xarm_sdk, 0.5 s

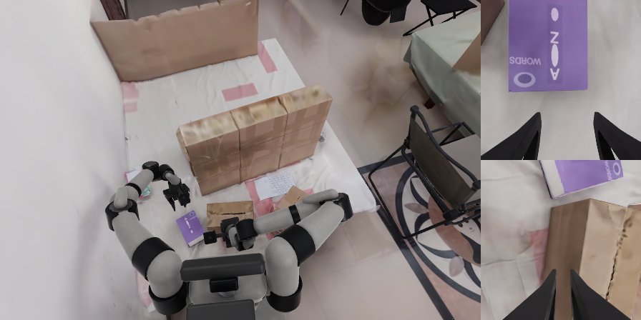R 221 11 176, 32 33 -89, 92 11 37, 12. L 373 215 115, -51 1 -86, -42 87 26, 45. Camera -116 -43 1228, 54 -3 -84, -9 -100 -2
right.set_servo_cartesian([220.7, 11.1, 175.8, 157.2, -15.8, 103.3])
right.set_gripper_position(116)
left.set_servo_cartesian([373.4, 214.8, 114.8, 163.0, -26.2, -146.7])
left.set_gripper_position(428)

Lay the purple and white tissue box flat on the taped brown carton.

right.set_servo_cartesian([216.6, 85.2, 171.3, 159.0, -11.7, 110.1])
right.set_gripper_position(43)
left.set_servo_cartesian([380.1, 210.2, 121.1, 164.3, -25.5, -147.0])
left.set_gripper_position(424)
